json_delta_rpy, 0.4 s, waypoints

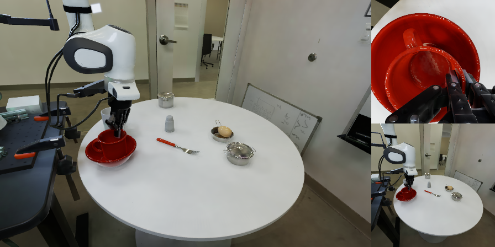R 356 -13 76, -16 4 -99, 59 81 -6, 9. Camera 327 -602 440, 39 78 -49, 90 -42 5

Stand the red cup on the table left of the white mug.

{"arm": {"position": {"x": 5.2, "y": 14.1, "z": 92.7}, "rotation": {"roll": 0.2, "pitch": 0.6, "yaw": -0.1}, "grip": 0.00}}
